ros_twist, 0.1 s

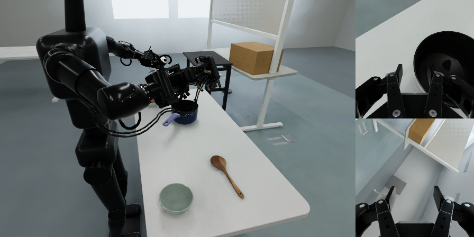R 543 -104 383, 71 69 -16, -26 47 84, 67. L 509 236 124, 55 -44 -71, -62 -78 0, 47. Camera 223 -918 657, 17 84 -51, 98 -19 0

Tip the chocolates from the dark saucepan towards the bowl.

right_twist: {linear: {x: 0.000, y: 0.000, z: 0.000}, angular: {x: 0.00, y: 0.00, z: 0.00}}
right_gripper: {position: 0.066}
left_twist: {linear: {x: 0.018, y: -0.009, z: -0.025}, angular: {x: 0.00, y: 0.00, z: 0.00}}
left_gripper: {position: 0.047}
